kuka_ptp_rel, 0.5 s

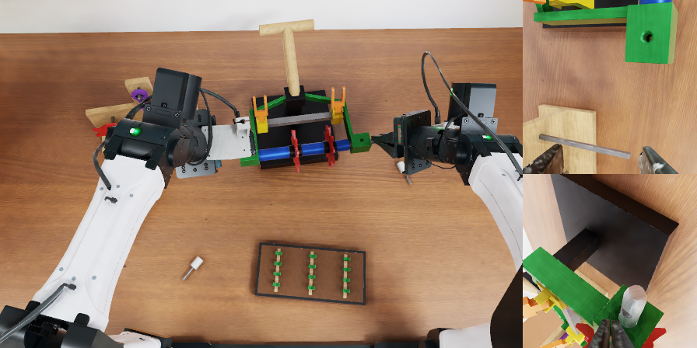R joints -3 93 63 -29 -37 79, 391 -167 147, 45 57 -68, -78 -11 -61, 0. L joints -13 87 77 -52 6 70, 358 141 196, 43 -22 -88, -90 -12 -41, 37. Camera 25 41 881, 37 2 -93, 0 -100 -2

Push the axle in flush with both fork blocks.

R: PTP_REL {A1 1.42, A2 -1.66, A3 -0.01, A4 -0.48, A5 -5.09, A6 0.21}
L: PTP_REL {A1 -0.43, A2 1.48, A3 0.13, A4 0.15, A5 -1.74, A6 -0.48}
L: GRIP(37.1)
